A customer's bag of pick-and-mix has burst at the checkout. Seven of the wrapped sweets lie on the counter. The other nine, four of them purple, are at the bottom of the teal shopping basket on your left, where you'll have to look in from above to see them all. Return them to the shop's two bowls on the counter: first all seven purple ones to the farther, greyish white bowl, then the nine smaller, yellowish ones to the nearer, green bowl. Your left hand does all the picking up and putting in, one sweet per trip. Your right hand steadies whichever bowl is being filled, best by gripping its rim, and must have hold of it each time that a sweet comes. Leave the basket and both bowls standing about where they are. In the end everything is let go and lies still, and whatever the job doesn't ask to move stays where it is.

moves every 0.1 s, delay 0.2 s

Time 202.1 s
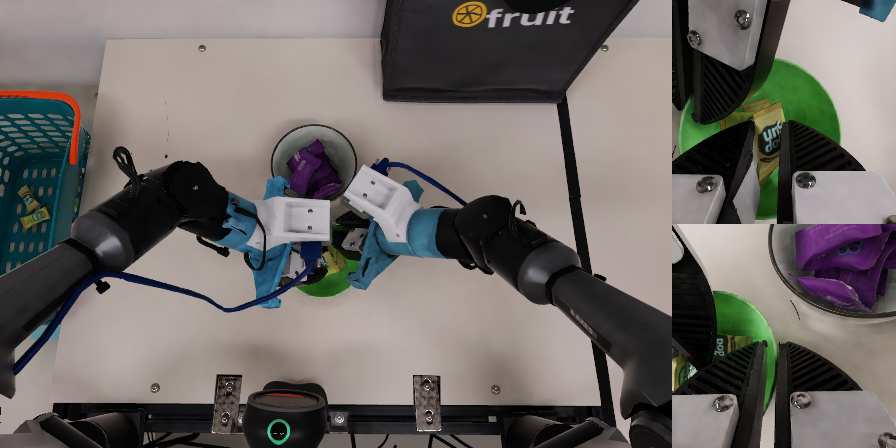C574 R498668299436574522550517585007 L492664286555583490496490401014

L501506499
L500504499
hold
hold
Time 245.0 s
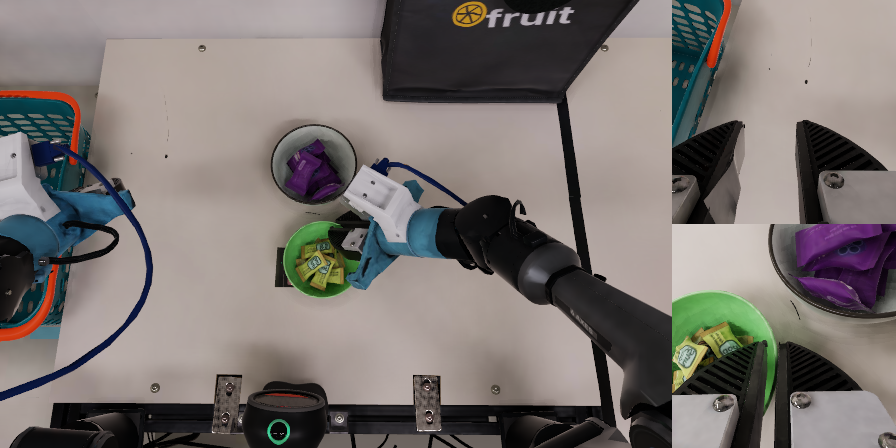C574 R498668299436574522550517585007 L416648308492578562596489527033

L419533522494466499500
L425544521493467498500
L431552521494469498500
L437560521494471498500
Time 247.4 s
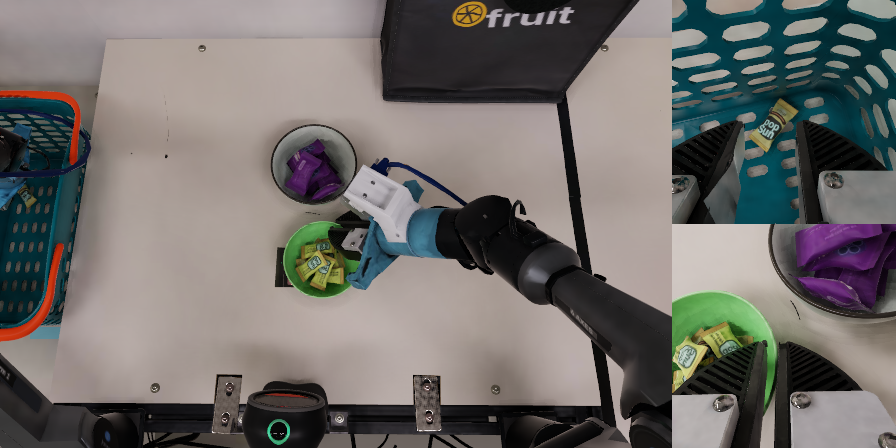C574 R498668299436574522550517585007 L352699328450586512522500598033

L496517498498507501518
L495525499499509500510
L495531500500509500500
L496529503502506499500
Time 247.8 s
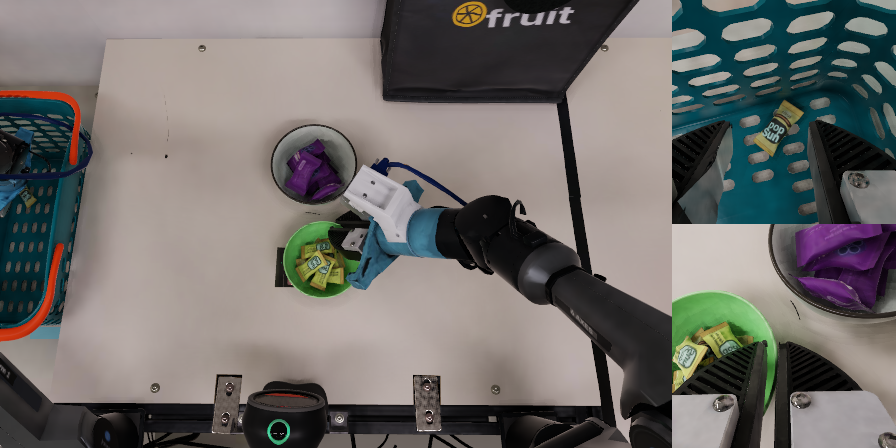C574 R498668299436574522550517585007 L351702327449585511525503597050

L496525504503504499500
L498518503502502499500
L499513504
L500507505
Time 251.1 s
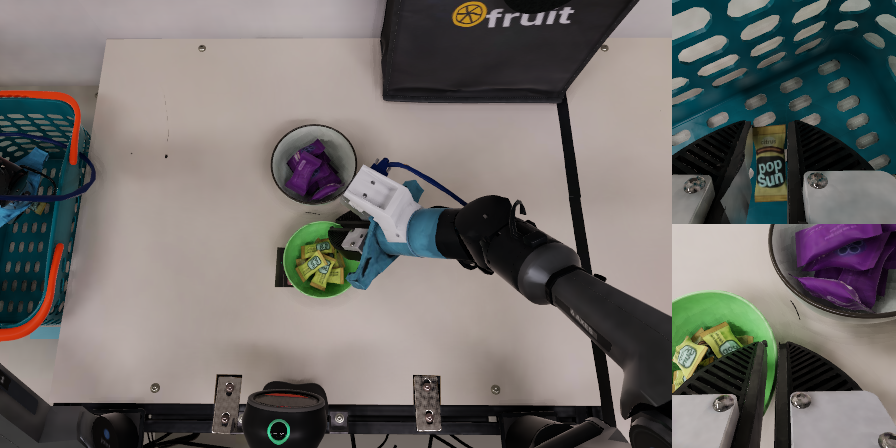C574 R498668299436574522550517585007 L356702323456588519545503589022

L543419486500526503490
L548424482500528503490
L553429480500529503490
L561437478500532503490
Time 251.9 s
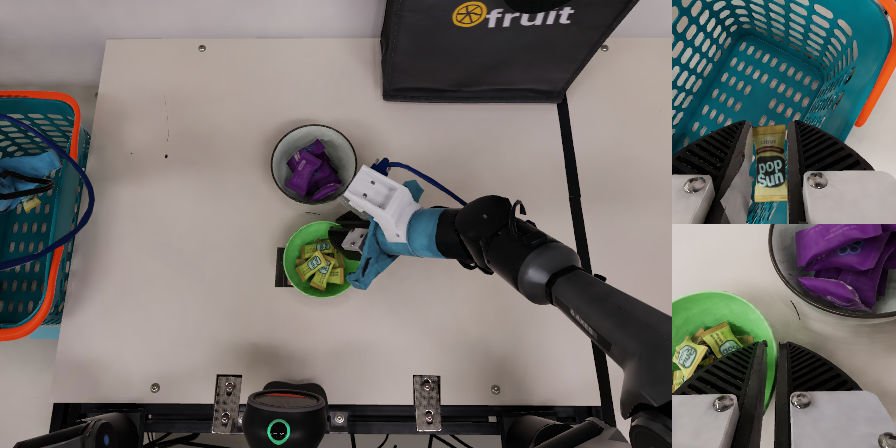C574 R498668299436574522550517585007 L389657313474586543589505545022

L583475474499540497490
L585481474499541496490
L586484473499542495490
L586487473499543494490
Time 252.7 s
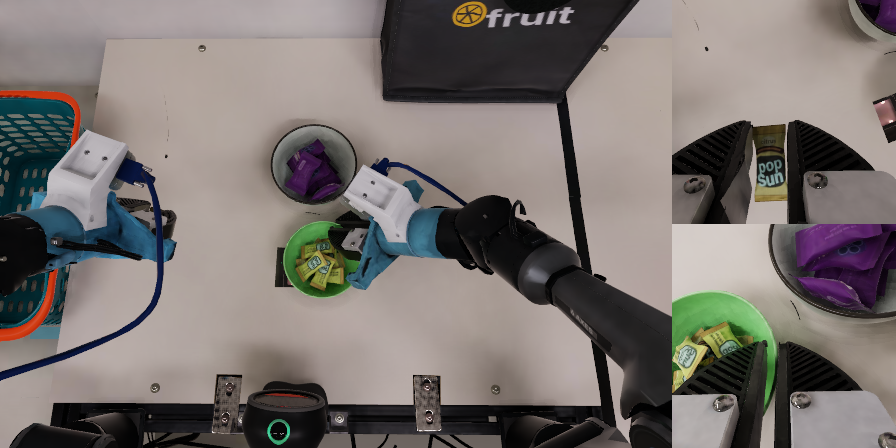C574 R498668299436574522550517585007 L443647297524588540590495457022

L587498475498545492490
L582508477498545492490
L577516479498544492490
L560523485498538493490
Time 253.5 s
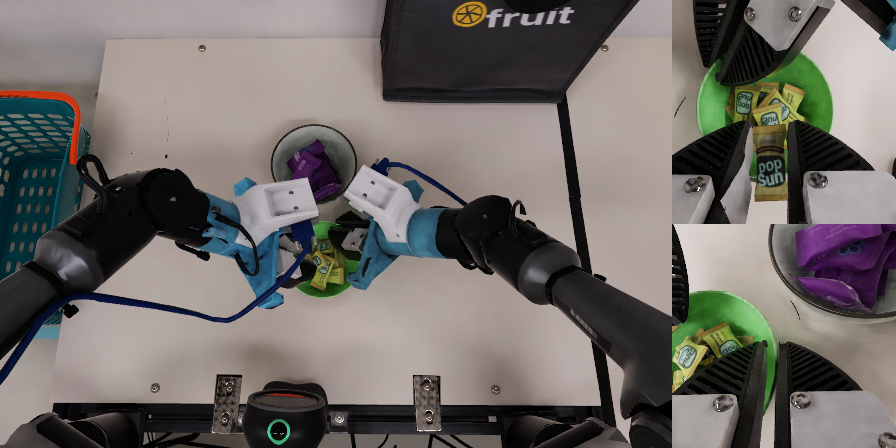C574 R498668299436574522550517585007 L488661286552585495523480405022

L508494499501506496490
L506493498501504497490
L504493499501503498490
L504493499501503498490
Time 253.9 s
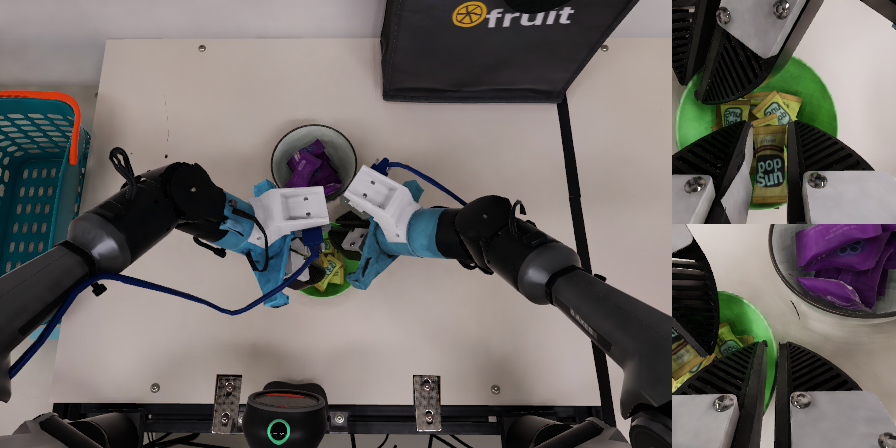C574 R498668299436574522550517585007 L491664286554584490514480403022

L504493499501503498490
L504493499
L503494499
L503495499
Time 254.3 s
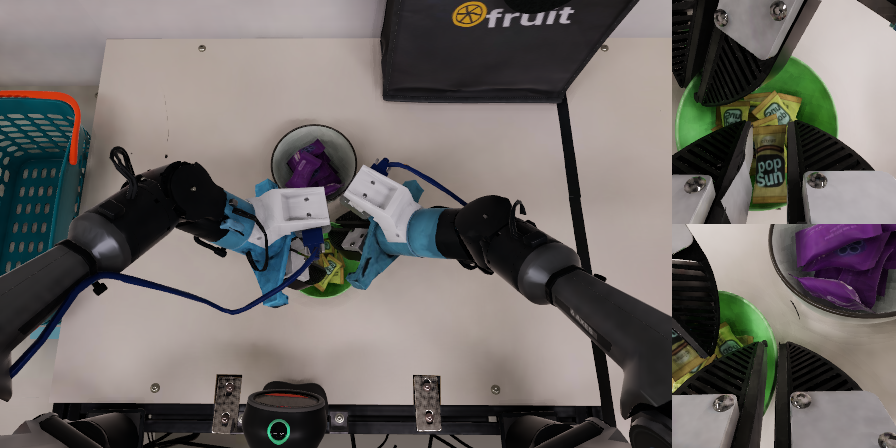C574 R498668299436574522550517585007 L491664286554583490513480403022

L502497499
L501497499
L501498499
hold
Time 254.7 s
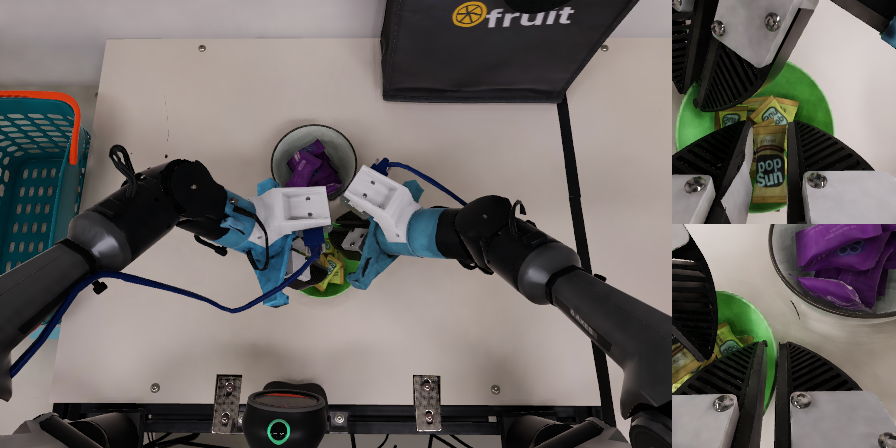C574 R498668299436574522550517585007 L492663285555583489511480403022

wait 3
L500499501500499500514
L500499501500499500512
L500500500500499500509
L500500501
hold
hold
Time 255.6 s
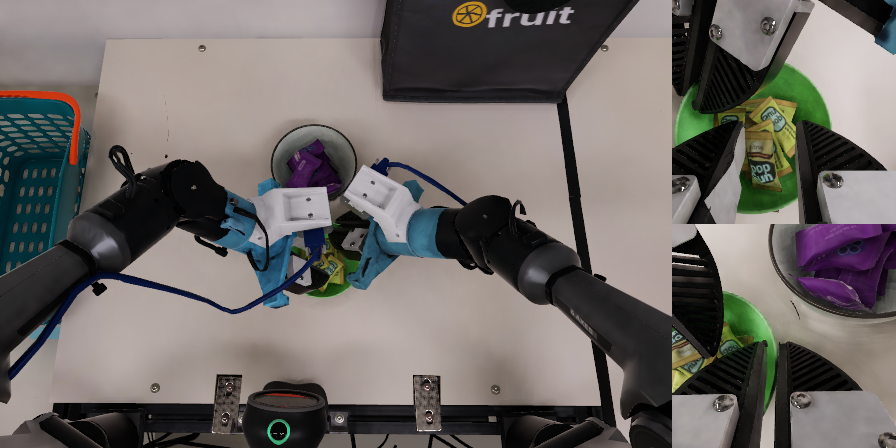C574 R498668299436574522550517585007 L492663285555583489511480403032

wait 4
R500500500500500500518 L498490500500494501500
R500500500500500500518 L496480500500488502500
R500500500500500500513 L480468499502476505500
L464463498504467508500
R503491500500501502500 L449465498506460508500
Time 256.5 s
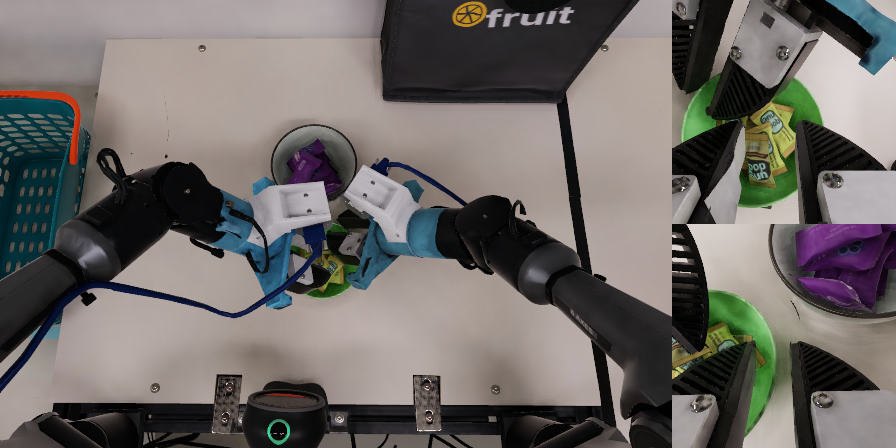C574 R498668299436574522550517585022 L492658285555583494520480404032

R506481500500502504500 L442468500507457508500
R512462498501504507500 L445475501507461506500
R516447496501505510500 L451479502506466504500
R518445493501504509500 L463486502505476503500
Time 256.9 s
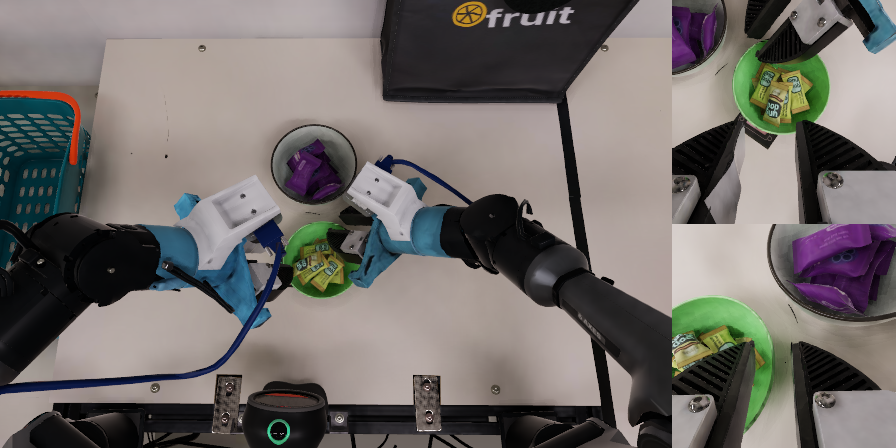C574 R499665299435572524551517585023 L477644283545587522560489421032

R518450492501503508500 L472492501504483503500
R524464489500500503500 L483499500502491503500
R530474489499497499500 L490502500500495502500
R535485487498495494500 L494504499
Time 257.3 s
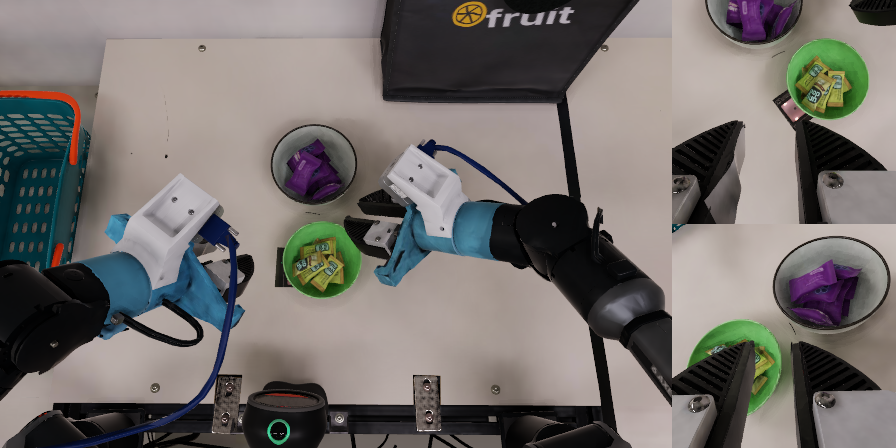C574 R505648298430565529554521582023 L466638284535585539580494440032

R538493486497494490500 L496504499
R531497488498494491500 L496504500
R524498490498495492500 L496504500
R513497494499497496500 L497503500
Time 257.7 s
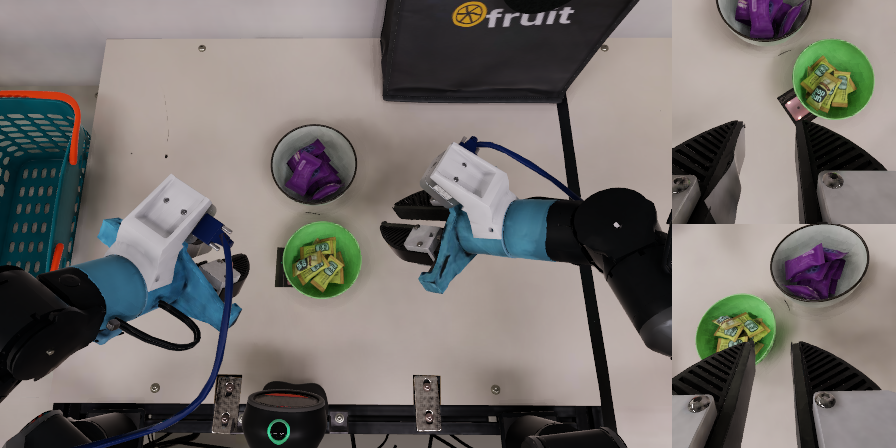C574 R516644294433570525551519584023 L465638284534585539581494442032

R506496497 L498502500
R502496500
R501495501
R501495501
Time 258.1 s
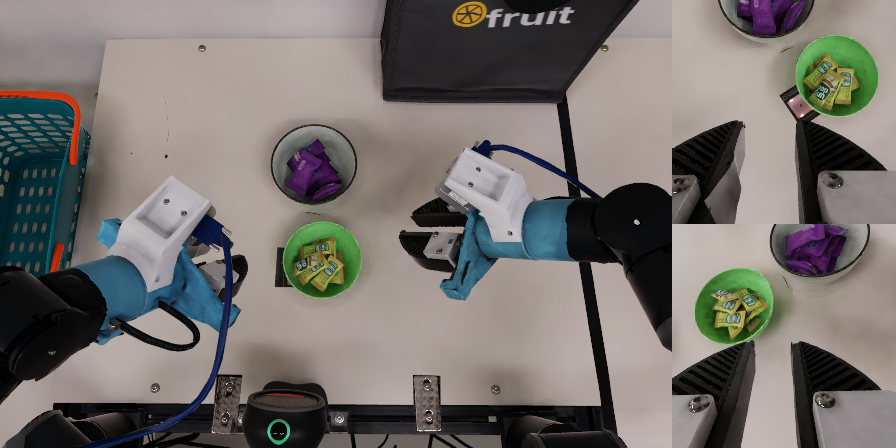C574 R521644292436574521549518585023 L464639284533586539581495442032

R501496501
hold
hold
hold
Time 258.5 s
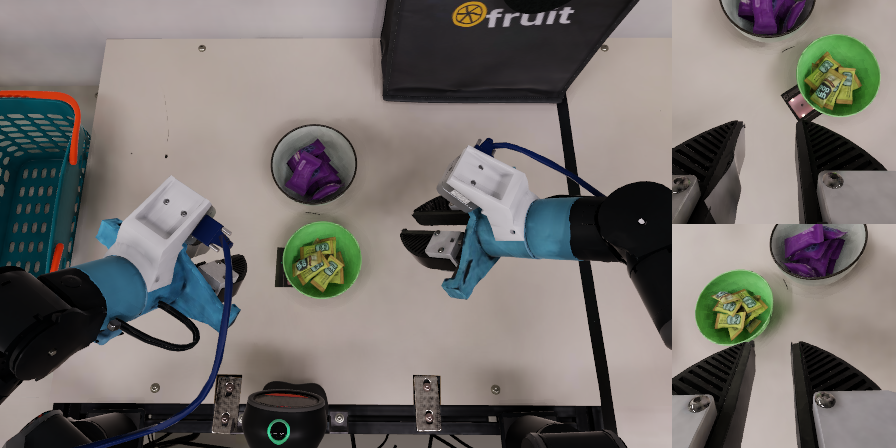C574 R521643293436574521549518585023 L464639284533586539581496442032

hold
hold
hold
hold
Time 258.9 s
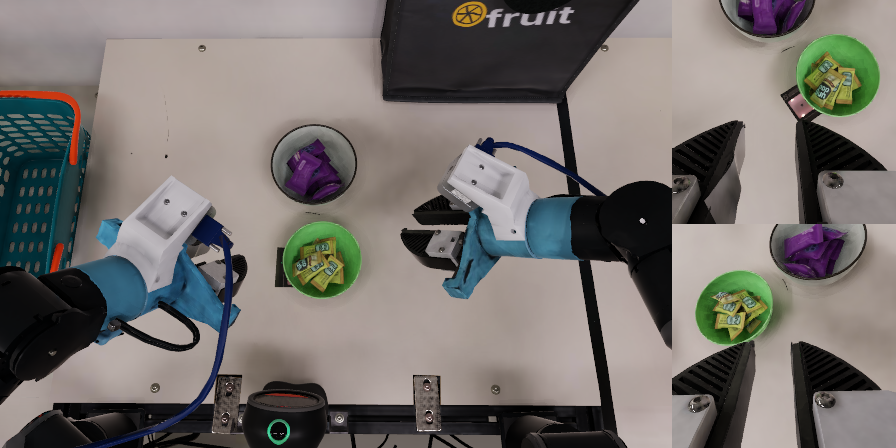C574 R521643293436574521549518585023 L464639284533586539581496442032

hold
hold
hold
hold
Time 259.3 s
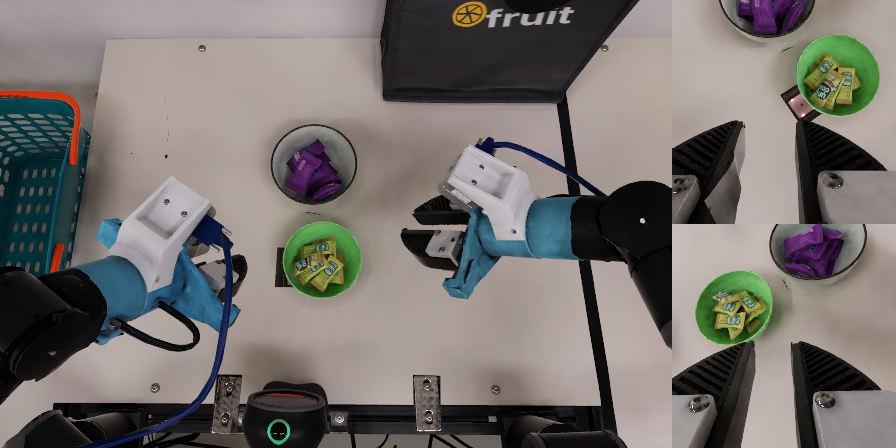C574 R521643293436574521549518585023 L464639284533586539581496442032

hold
hold
hold
hold
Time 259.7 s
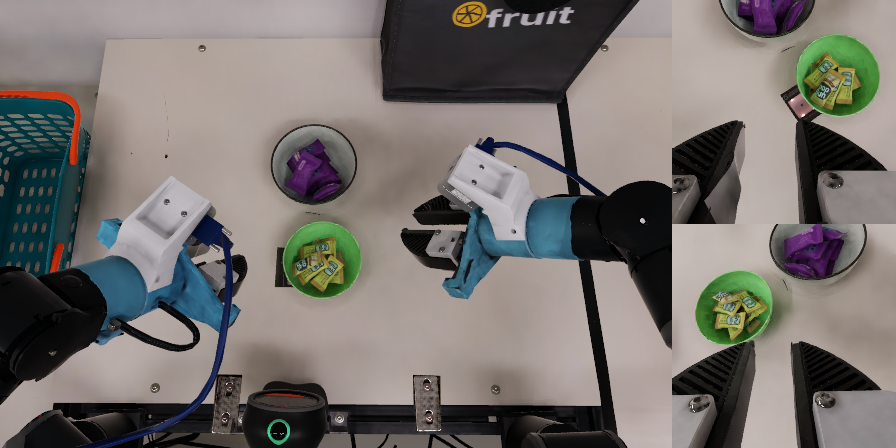C574 R521643293436574521549518585023 L464639284533586539581496442032

done
